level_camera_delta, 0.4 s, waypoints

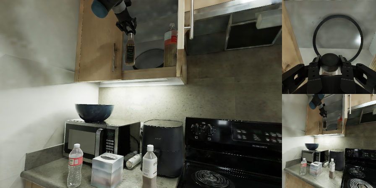R -82 -469 850, 34 37 86, 93 -1 -36, 36. Camera 412, 0 -8 100, 100 -3 0

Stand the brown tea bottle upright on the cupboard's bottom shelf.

R526503579500500500464
